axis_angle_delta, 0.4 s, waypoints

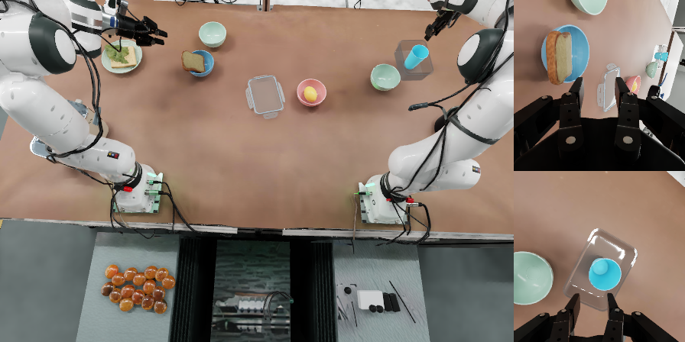R 638 -702 220, 7 -11 -99, 55 -82 13, 39. L 556 430 232, 22 -78 -59, 16 -56 81, 39. Camera -260 12 1116, 28 0 -96, 4 -100 1

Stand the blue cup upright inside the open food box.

right position: 0.5 -0.1 0.0; rotation: 0.16 -0.19 0.97 1.1; gripper: 4.0
left position: 0.0 0.0 0.0; rotation: 0.71 -0.09 -0.69 0.4; gripper: 3.8
